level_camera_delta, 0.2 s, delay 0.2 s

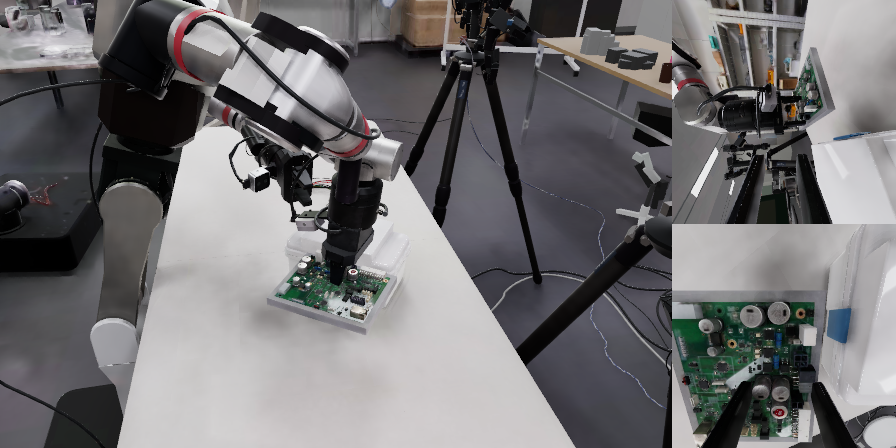R 19 590 827, -11 99 5, 42 0 91, 61. L -59 516 991, 38 13 -92, -7 99 12, 30. Camera 749, 0 51 86, 100 0 0

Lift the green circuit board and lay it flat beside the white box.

R498521498499500501479 L520505506504491514502
